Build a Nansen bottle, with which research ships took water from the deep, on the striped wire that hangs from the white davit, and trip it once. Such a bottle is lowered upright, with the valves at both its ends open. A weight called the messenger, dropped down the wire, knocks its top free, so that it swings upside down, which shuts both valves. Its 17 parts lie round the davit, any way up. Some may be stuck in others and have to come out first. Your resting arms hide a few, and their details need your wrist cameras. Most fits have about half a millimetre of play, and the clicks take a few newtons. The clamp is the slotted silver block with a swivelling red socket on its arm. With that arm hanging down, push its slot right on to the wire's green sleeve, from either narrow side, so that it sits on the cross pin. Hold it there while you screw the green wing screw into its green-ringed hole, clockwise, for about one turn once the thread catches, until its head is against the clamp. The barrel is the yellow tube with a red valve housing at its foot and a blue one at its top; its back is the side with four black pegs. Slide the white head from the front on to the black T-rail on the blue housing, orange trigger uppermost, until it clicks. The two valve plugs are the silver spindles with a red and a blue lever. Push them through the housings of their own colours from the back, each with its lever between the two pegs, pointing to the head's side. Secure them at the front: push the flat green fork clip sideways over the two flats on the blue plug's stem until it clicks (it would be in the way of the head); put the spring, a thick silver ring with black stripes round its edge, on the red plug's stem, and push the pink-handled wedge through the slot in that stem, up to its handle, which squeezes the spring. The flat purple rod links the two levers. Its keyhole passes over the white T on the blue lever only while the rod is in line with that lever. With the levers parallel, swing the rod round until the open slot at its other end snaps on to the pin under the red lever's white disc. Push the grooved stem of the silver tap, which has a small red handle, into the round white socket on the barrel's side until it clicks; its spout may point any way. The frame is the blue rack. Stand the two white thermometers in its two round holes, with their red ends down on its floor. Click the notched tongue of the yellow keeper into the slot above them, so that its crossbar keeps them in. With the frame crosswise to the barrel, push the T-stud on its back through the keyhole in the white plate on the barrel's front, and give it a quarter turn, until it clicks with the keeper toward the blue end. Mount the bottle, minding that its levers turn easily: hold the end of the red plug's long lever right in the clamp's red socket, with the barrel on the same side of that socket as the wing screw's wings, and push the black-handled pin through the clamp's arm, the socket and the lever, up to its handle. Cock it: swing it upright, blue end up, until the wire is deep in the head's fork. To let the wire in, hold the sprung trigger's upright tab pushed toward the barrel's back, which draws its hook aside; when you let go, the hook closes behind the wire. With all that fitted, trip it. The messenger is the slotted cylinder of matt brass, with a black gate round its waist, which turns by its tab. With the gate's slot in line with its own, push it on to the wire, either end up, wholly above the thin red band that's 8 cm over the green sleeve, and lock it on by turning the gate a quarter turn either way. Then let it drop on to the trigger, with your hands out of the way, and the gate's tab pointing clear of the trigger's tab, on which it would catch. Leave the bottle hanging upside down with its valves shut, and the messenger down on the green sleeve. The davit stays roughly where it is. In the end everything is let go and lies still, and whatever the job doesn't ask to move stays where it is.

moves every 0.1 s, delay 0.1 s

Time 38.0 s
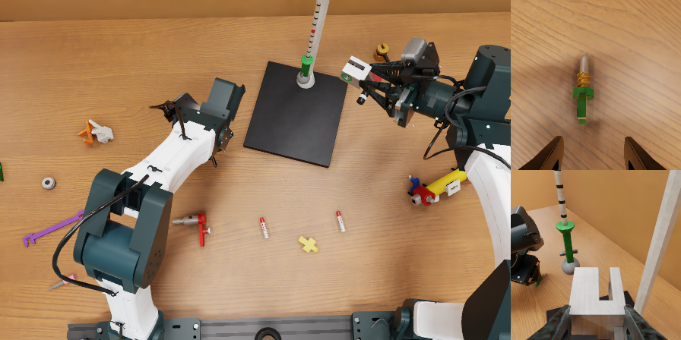C571 R548660349418523553554499584035 L469721345475590536577497563040

L493509493497500502500
L493508493497499502500
L493508494497499502500
L493508494497499502500
L493508494497499502500
L493508494497499502500
L493508494497500502500
L493508494497500502500
L493508494497499502500
L493508494497499502500
L493508494497499502500
L493508494497499502500
L493508494497499502500
L493508494497499502500
L495510494497500502500
L497512494497501503500
L495517497497500503500
L493519499498500502500
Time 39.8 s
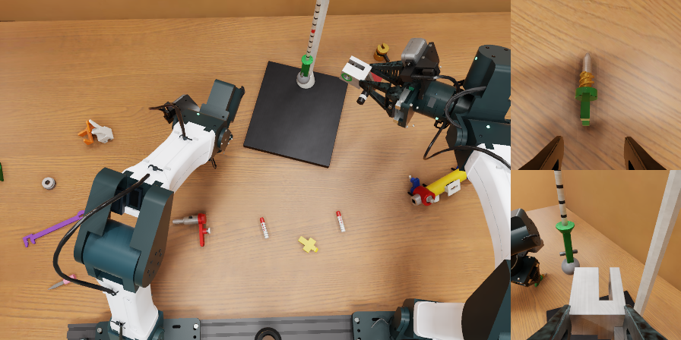C571 R548660349418523553554499584035 L469723344474590535578498563040

L492517498498500502500
L491516497497500502500
L493515498497500501500
L494515498497500501500
L494515498
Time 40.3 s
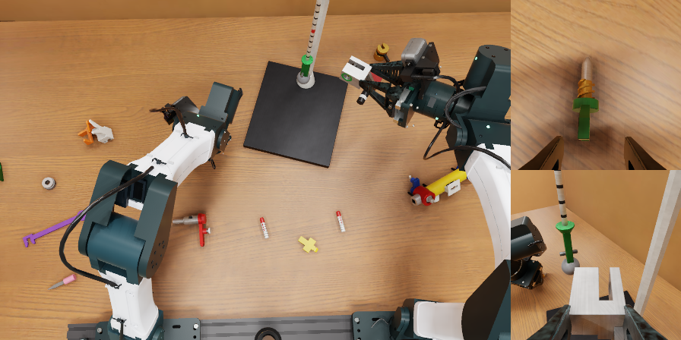C571 R548660349418523553554499584035 L467727346473590535577498563040

L494514498
L494514497
L495512496
L496510495
L497508495
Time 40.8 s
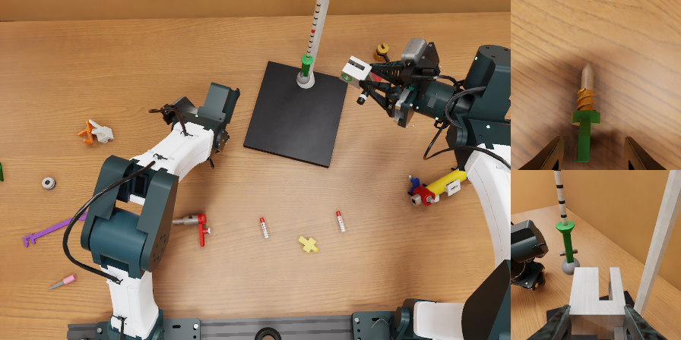C571 R548660349418523553554499584035 L466729347473590535577498563040

L497508495
L497508495
L497508495
L497508495
L497508495
L498506495
L499504497
hold
